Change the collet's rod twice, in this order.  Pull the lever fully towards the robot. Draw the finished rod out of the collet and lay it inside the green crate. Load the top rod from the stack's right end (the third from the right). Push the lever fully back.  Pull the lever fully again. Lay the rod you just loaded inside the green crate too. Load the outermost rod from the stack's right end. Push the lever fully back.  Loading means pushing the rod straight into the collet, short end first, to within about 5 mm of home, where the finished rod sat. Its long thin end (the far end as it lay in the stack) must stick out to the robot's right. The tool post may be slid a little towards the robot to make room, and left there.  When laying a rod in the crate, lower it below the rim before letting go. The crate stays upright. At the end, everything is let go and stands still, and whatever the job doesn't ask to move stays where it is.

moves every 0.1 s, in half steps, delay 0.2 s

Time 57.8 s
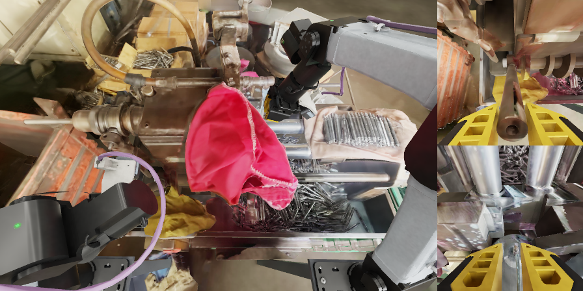C562 R532616339467594499499499400016 L452614282499583557600502498025

R471516487491500507500 L495502489516496498490
R469516487491500509500 L497502492514498498490
R469514487491500509500 L497500494514498498490
R471510487493502509500 L497500494514498498490
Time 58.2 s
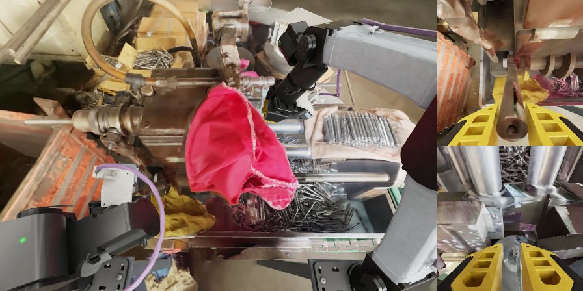C562 R531617339467594499500499400016 L452615280499580560600503498025

R473506487493502507500 L497500492514498498490
R475504487493502507500 L497500492514498498490
R475504487493502507500 L497500492515498496490
R475504487493500507500 L497502492511496495490
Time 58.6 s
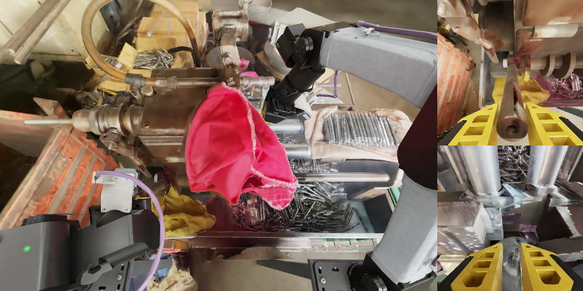C562 R531618339467594498500498400016 L452616279499578563600503498026

R475504487493500507500 L497502490509496493490
R475504487493500507500 L497502490507494493490
R475504487493502507500 L497502490505494491490
R475504487493500507500 L497502490505494492490
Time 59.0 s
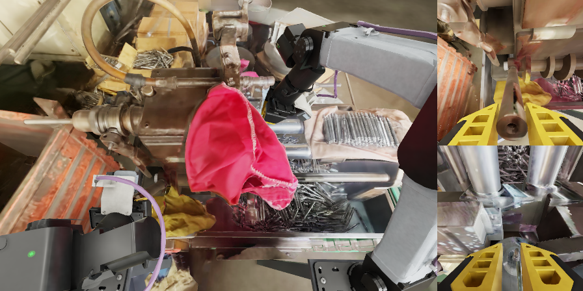C562 R531618339467594498500498400016 L452616279498575566600505497026

R477504487493500507500 L499502490503496490490
R475504487495500508500 L497502490503496490490
R475504487495500508500 L499502490503496490490
R475504487493500507500 L499502490503496490490
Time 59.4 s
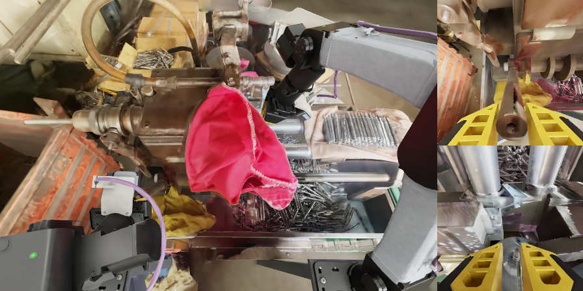C562 R531618339467594498499497400016 L452615279498574567600505497026

R477504487495500508500 L499502490503496490490
R475504487495500508500 L497502490503494490490
R475504487495500508500 L497502490503494490490
R475504487495500508500 L499502490503496490490
R477504487495500508500 L499502490503496490490
R477504487495498508500 L497502490503496490490
R470504483493496507500 L499502494501496494490
R464506480493496507500 L500500498500498498490
R462506480493494507500 L500500500500500500490
R462506480493494507500
R462506480493494507500
R468504482495496508500
R473504485495498508500
R479504490495500508500
R477504489495500508500
R477504487495500508500
R477504489495498508500
R477504487495498508500
R477504487495498508500
R477504487495498508500
R477504489495498508500
R477504489495498508500
R479504490495498508500
R479504490495498508500
R477504489495498508500
R477504489495498508500
R477504489495498508500
R473504487495498508500
R468504482495496508500
R466506482495494508500
R466506482495494508500
R466506480493494507500
R472504483493496507500
R477504487495498508500
R479502490495498508500
R479502490495498508500
R479502488495498508500
R479502490495498508500
R479504490495498508500
R479502490495498508500
R479502490495498508500
R479502490495498508500
R479502490495498508500
R479502490495498508500
R479502490495498508500
R479502490495498508500
R479502490495498508500
R479502490495498508500
R473504487495496508500
R468504484495494508500
R466504482495494508500
R466504482495494508500
R466504484495494508500
R472504485495496508500
R477504487495498508500
R479502490495498508500
R479502490495498508500
R479502490495498508500
R479502490495498508500
R479502490495498508500
R479502490495498508500
R479502490495498508500
R479502490495498508500
R479502490495498508500
R479502490495498508500
R479502490495498508500
R479502490495498508500
R479502490495498508500
R479502490495498508500
R473504487495496508500
R468504484495494508500
R466504482495494508500
R466504482495494508500
R468504482495494508500
R472504485495496508500
R477504489495498508500
R479502490495498508500
R479502490495498508500
R479502490495498508500
R479502490495498508500
R479502490495498508500
R479502490495498508500
R479502490495498508500
R479502490495498508500
R479502490495498508500
R479502490495498508500
R479502490495498508500
R479502490495498508500
R479502490495498508500
R479502490495498508500
R473504487495496508500
R468504484495494508500
R466504482495494508500
R466504482495494508500
R466504482495494508500
R472504485495496508500
R477504487495498508500
R479502490495498508500
R479502490495498508500
R479502490495498508500
R479502490495498508500
R479502490495498508500
R479502490495498508500
R479502490495498508500
R479502490495498508500
R479502490495498508500
R479502490495498508500
R479502490495498508500
R479502490495498508500
R479502490495498508500
R479502490495498508500
R473504487495496508500
R468504484495494508500
R466504482495494508500
R466504482495494508500
R468504482495494508500
R472504485495496508500
R477504489495498508500
R479502490495498508500
R479502490495498508500
R479502490495498508500
R479502490495498508500
R479502490495498508500
R479502490495498508500
R479502490495498508500
R479502490495498508500
R479502490495498508500
R479502490495498508500
R479502490495498508500
R479502490495498508500
R479502490495498508500
R479502490495498508500
R490504481489500507500
R499504474485502504500
R501504472483502504500
R501504470483502504500
R502504468481502504500
R495504469483500504500
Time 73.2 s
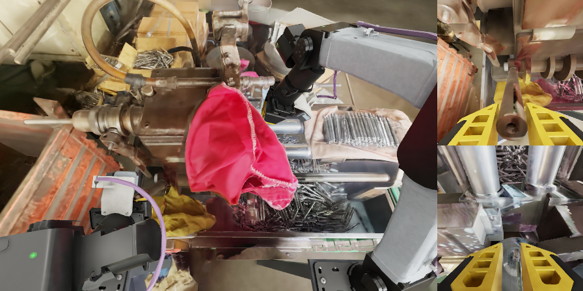C562 R531618339467594498498497400016 L452615279498574567600505497026

R497504475488500501500
R503500488494500499500
R501500492498500500500
R501500494
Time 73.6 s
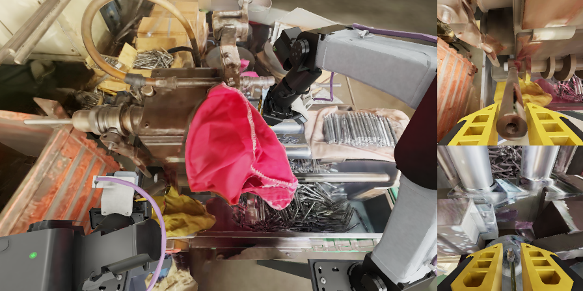C562 R528619337464593495499494400016 L452615279498574567600505497026

R502500498500500500500
R506498501
R510500499
R512500497
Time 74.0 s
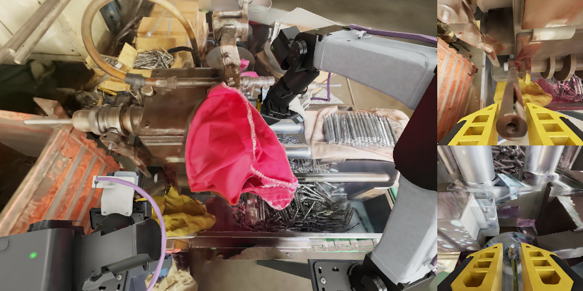C562 R526619338463593496500496400016 L452615279498574567600505497026

R512500497
R512500497
R512500497
R512500497
R512500497
R512500497
R510500497
R510500497
R510500497
R510500497
R510500497
R510500497498502498484
R510498497498502498484
R506496501502502498493
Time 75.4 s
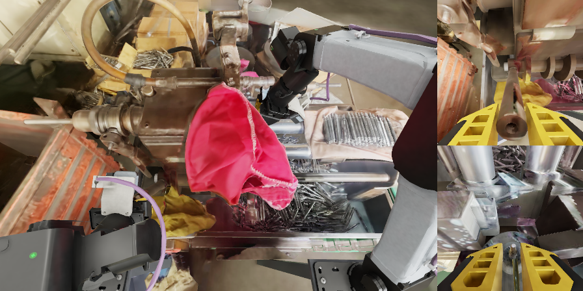C562 R526619337463593495500495400008 L452615279498574567600505497026

R506496499502502498493
R506498499502502498493
R506498501
R506498501
R506498501
R506496501
R506498501
R506498501
R506496501
R506498501
R506498501
R506498501
R506498501
R506498501
R504498498
R504498498
R504498498
R510498499500502498514
R516498498498504498506
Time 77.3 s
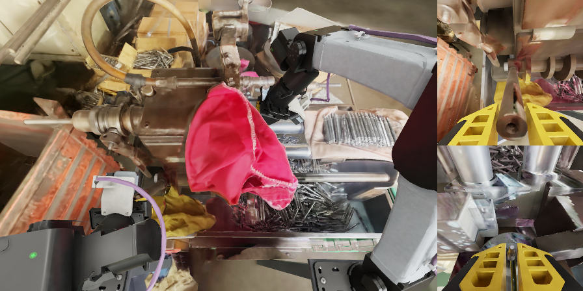C562 R526619337463593495500495400008 L452615279498574567600505497026

R520498498
R515496492
R509494495
R500492496
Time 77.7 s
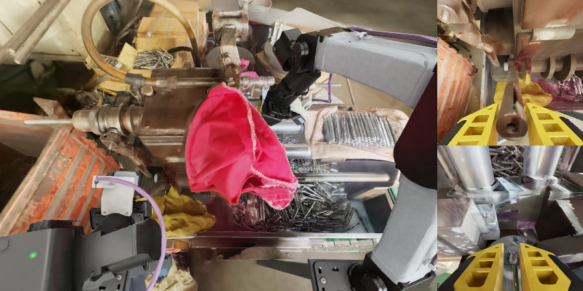C562 R528620338463593495498494400014 L452615279498574567600505497026

R496490498502496498500
R496490498
R500490500
R500490500
R500490500
R500490500
R500490500
R500490500
R500490500
R500490500
R500492500
R498492502
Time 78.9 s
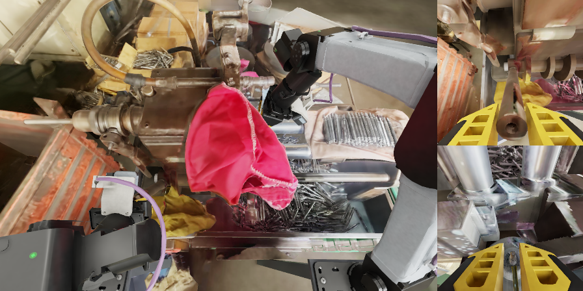C562 R529620337464593495497493400014 L452615279498574567600505497026

R498494504
R498494504
R494494503
R490494503
R488494503504496502500
R488494501504496502500
R488494503504496502500
